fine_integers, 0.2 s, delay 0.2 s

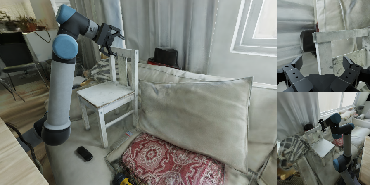R 793 -189 483, 81 -19 -55, -52 20 -83, 85. Camera 245 -738 592, 69 56 -46, 60 -80 -7
79305,-18923,48334,-13773,18791,-9455,8495

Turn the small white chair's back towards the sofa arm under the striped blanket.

81616,-19198,46826,-13774,18728,-9568,8493
